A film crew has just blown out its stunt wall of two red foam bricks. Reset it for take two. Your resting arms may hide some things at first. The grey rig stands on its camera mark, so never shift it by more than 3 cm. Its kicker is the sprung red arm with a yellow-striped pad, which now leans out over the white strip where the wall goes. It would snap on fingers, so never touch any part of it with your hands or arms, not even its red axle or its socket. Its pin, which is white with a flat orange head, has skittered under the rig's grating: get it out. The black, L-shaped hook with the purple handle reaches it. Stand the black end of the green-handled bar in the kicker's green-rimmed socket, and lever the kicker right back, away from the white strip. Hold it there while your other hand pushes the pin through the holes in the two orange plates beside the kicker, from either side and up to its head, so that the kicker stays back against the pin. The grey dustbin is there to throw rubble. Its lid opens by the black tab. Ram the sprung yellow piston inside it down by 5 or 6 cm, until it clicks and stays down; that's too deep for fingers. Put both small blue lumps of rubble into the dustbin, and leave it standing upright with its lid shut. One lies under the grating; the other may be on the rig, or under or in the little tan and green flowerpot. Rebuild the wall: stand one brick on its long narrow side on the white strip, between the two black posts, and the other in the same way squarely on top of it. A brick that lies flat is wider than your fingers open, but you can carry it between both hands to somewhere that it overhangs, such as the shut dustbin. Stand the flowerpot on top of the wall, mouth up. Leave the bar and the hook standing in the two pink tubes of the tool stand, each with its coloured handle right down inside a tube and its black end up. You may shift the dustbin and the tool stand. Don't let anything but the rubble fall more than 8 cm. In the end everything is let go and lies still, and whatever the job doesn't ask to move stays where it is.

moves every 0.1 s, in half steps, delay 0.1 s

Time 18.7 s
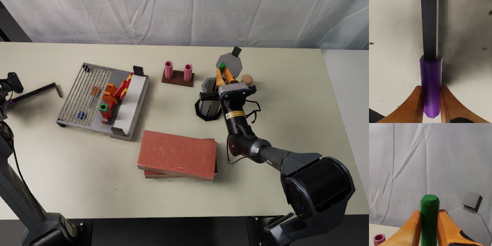C565 R535651365483493598598500517019 L345709357470595506552521417019

R492562497486496497490
R491556495486496497490
R489554495485496495490
R489552495485496495490
R491552495485496495490
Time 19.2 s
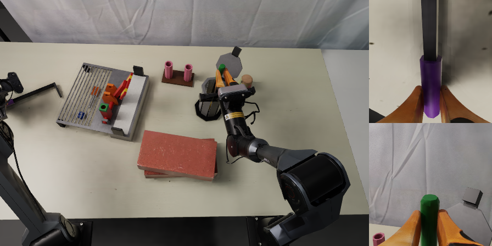C565 R535653365483492598599500517019 L345709357470595506552521417019

R491550495485496495490
R491550495485496495490
R491546495486496497490
R493540495488496497490
R495530494490496497490
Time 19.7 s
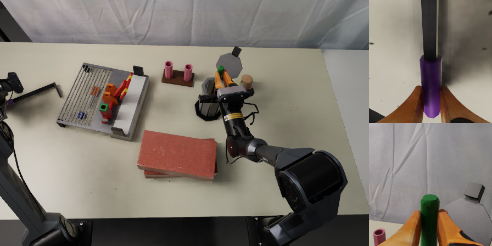C565 R535655365483494598598500517019 L345709357470595506552521417019

R496526496490498499490
R498522498492498499490
R498518498492500501490
R498514500494500501490
R498512500
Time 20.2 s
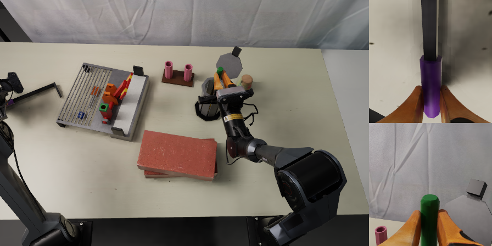C565 R534656365482495598598500518019 L345709357470595506552521417019

R500510500
hold
R502494500
R502494500
R502494500
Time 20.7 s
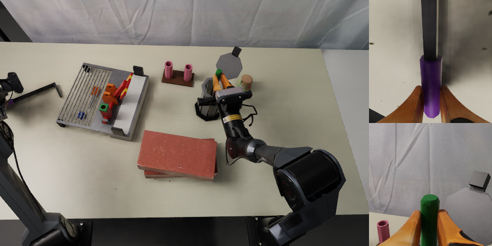C565 R533659364481498598598500519019 L345709357470595506552521417019

R502494502
R502494502
R502494500
R502494500
R502494502
R502498502 L520504498500494500490
R502502502 L542508496500488498490
R502506502 L562512496500482498490
R502508502 L572512499502480498490
R502508502 L574508501502480500490
R502506502 L574504501502480500490
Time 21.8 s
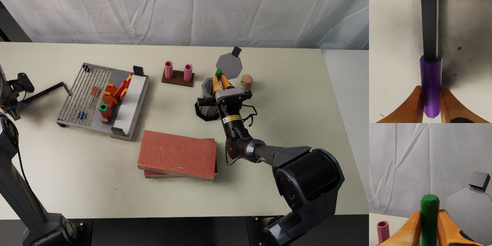C565 R533659364481497598598500519019 L354710356471596502559519422019

R502506502 L573502503504480502490
R502506502 L575504503502480500490
R502506502 L574504501502480500490
R500506502 L574504501502480500490
R502506502 L574504499502478500490
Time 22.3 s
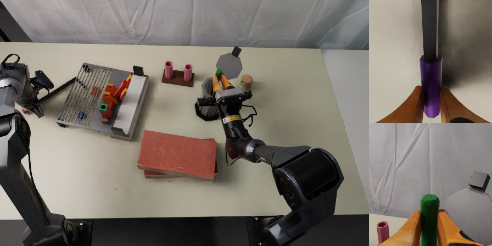C565 R534659364481496598598500519019 L372710357470595499570521432019

R502506502 L572504499500478498490
R502506502 L560504496500482498490
R502506502 L546502496498486500490
R502506502 L526502500498496500490
R502506502 L514502503498506500490
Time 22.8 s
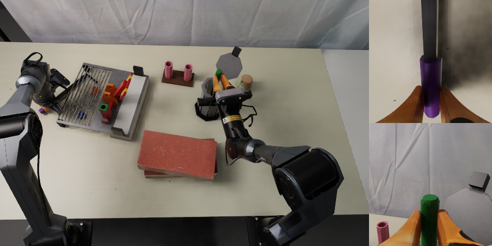C565 R534659364481496598598500519019 L385710357470595496577521440019

R502506502 L501502512500520500490
R502506502 L496502520500530500490
R502506502 L495500531500540500490
R502506502 L496500541500546502490
R502506502 L499502548500548502490
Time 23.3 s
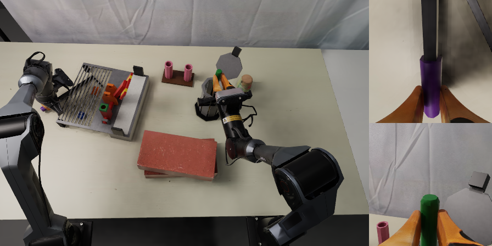C565 R534659364481496598598500519019 L386710360470595499567521429019

R502506502 L503506552500548500490
R502506502 L508510545500542500490
R502506502 L512510539500534498490
R502506502 L512512525502526498490
R502506502 L511512515502520498490
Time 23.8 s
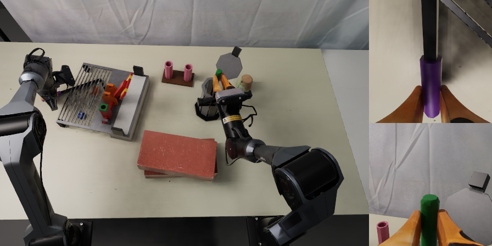C565 R534659364481496598598500519019 L385709368470595507544521413019

R502506502 L510512497502514498490
R502506502 L508512481500510498490
R502506502 L509510467500510498490
R500506502 L506508457500512498490
R502506502 L499508464500510498490
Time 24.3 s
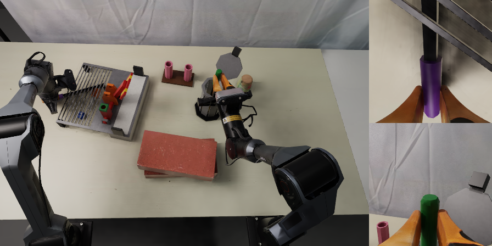C565 R534659364481496598598500519019 L387710365471595510537521409019

R502506502 L489506473502508500490
R502506502 L468504483
R502506502 L451502489
R502506502 L431502489500504500490
R500506502 L422502487
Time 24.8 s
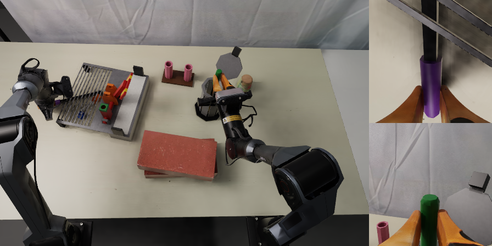C565 R534659364481496598598500519019 L385710360472595511533521408019

R502506502 L417502490502504500490
R502506502 L419506490502504498490
R502506502 L419508490
R502506502 L419510490500504498490
R502506502 L421510489
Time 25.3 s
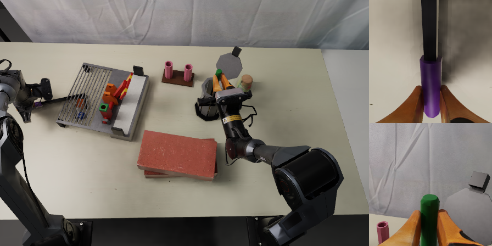C565 R534659364481496598598500519019 L368709357472595512529521407019

R502506502 L420510487500504498490
R502506502 L422510485
R502506502 L422512483500504498490
R502506502 L422512483
R502506502 L424512483498504498490
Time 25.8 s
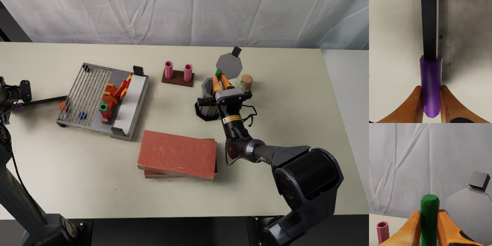C565 R534659364481496598598500519019 L352709355472595514526522406019

R502506502 L447512487
R502506502 L459510488
R502506502 L463508489
R502506502 L471498491
R502506502 L479490490
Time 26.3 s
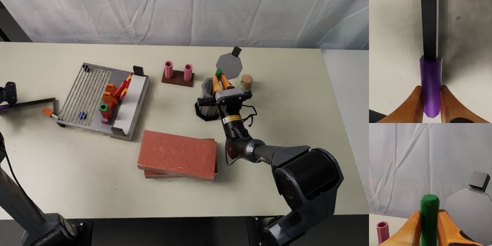C565 R534659364481496598598500519019 L341708354472595514525522406019

R502506502 L487492491
R502506502 L493492495
R502506502 L496492496
R502506502 L496490496
R502506502 L496486496
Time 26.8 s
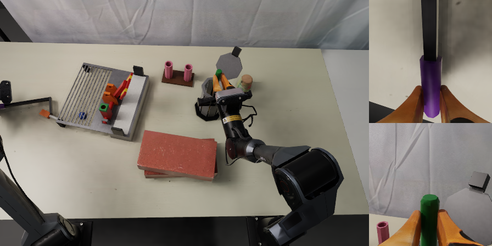C565 R534659364481496598598500519019 L340706353472595513525520405019

R502506502 L496484496
R502506502 L496484496
R502506502 L496488496
R502506502 L496492498
R502506502 L496496498
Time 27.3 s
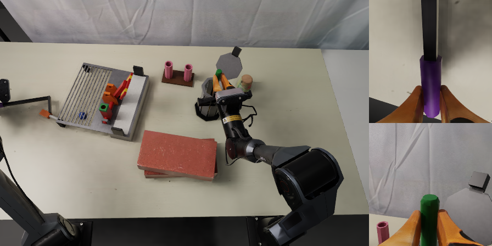C565 R534659364481496598598500519019 L340704353473595513525520405019

R502506502 L496498498
R502506502 L494498499
R502506502 L494498499
R502506502 L496498498
R502506502
R502506502
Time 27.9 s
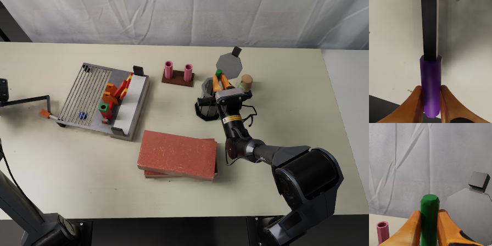C565 R534659364481496598598500519019 L339703353473595514525521405019

R502506502
R502506502
R502506502
R502506502
R502484502 L516490495504496496490
R502462502 L529480491505492491490
R502434502 L559460484509482485490
R506404501 L580446480512472479490
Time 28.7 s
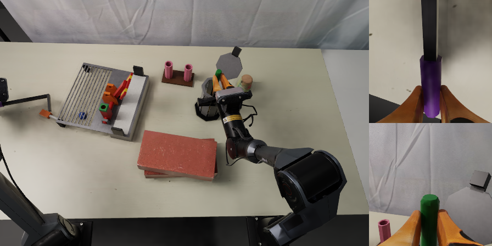C565 R533659364480500598598501520019 L342701352475596515528522407019

R506378503506502497490 L600436476516466474490
R511358505512504499490 L615432479517466472490
R513328509522506502490 L621432480519466470490
R515342511529506505490 L585458488512478479490
R519336508531508505490 L583456488512478479490
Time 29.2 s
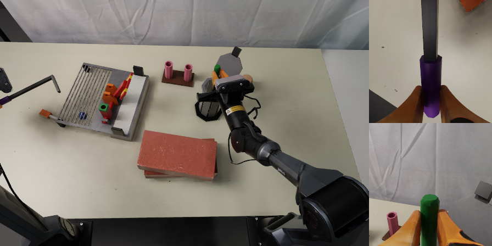C565 R531651363478514596597500522019 L360685347486597522552525419019

R523330508531508505490 L595450483514474477490
R523344508533508505490 L575464485510480481490
R527338506533510507490 L583456486514480479490
R525348506533510505490 L581458486514480479490
R522348504533508505490 L587456484514478477490
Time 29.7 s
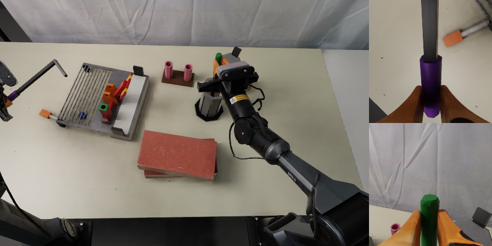C565 R530639363477515596597500524019 L375675344494595529567525430019

R522354504535508507490 L585456484514480477490
R524370504533508507490 L559474490508486483490
R518372504535508507490 L559474488508486483490
R513372507539506508490 L565470486510486481490
R507366507541506508490 L577462481512482477490
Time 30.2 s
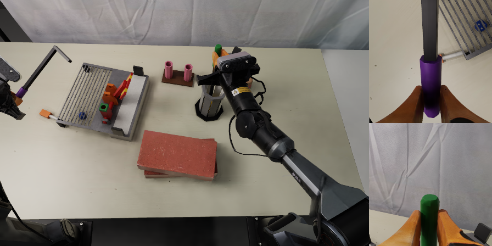C565 R529632364475514596597500525019 L389666341501593537578523441019

R509376505539506508490 L557472489508488483490
R492376505541500508490 L559472486508488481490
R472372505543494510490 L565470482510486479490
R456366506547490514490 L574462477514484477490
R474370502545496512490 L557474485510490483490
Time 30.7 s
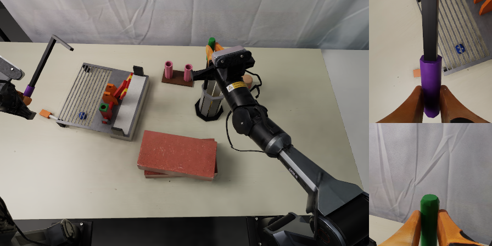C565 R522628366469509595595499531019 L401657337508589546586517451019

R470370497546492514490 L555474485510490481490
R455370494546486516490 L560470480510488479490
R441366492546482518490 L570464473512486475490
R459370490544486518490 L554472481508490481490
R456372482542484518490 L550476481508492481490
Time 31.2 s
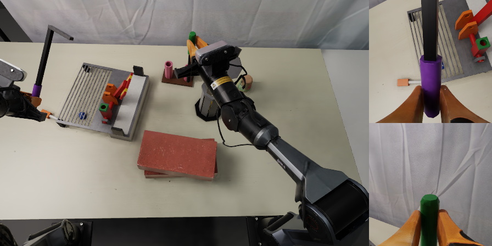C565 R509624366457502590590500543019 L412649333514583554591511460019

R448374479540482518490 L552476477508490479490
R433372476540476520490 L560472472510490477490
R454376476540482520490 L546480480506492483490
R451380473538480520490 L535488487505494485490
R445382469536478521490 L529492489503496488490
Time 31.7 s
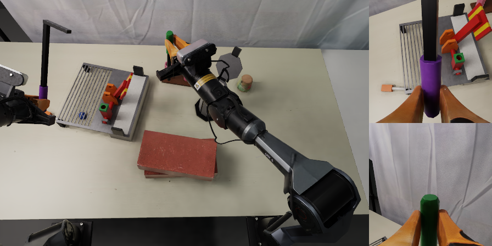C565 R495623364445498583583501555019 L421642328519577561594503466019

R430382464534474521490 L529492487505496487490
R451382467534480521490 L523494492503498490490
R450386465532478521490 L516500496501498494490
R444392461530474519490 L510504501
R432394456530470519490 L506506501
